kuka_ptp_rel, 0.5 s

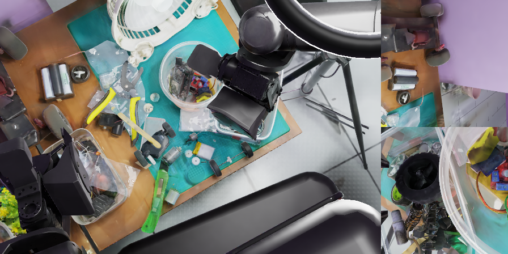R joints -54 -34 91 -78 -126 65 -59, 317 -196 74, -16 -19 -97, 48 -87 9, 47. L joints 14 13 -2 -123 11 55 -3, 465 213 180, 80 -16 -59, -19 -98 0, 105. Camera 168 58 1246, 16 -9 -98, -51 -86 0

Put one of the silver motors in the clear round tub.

R: PTP_REL {A1 -1.30, A2 -0.51, A3 -0.41, A4 -2.34, A5 -5.41, A6 -0.16, A7 -4.88}
R: GRIP(48.5)
